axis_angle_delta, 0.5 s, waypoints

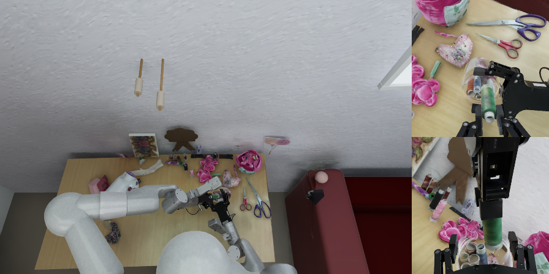R 379 -73 119, 95 31 4, 23 -79 57, 66. L 355 -44 178, 26 -54 -80, -90 -44 0, 18. Camera 43 -19 1314, 48 -1 -88, -5 -100 -1

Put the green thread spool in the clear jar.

right position: 0.0 0.0 0.0; gripper: 4.4
left position: 0.3 -0.7 -1.2; rotation: 0.91 -0.41 -0.07 0.1; gripper: 0.0
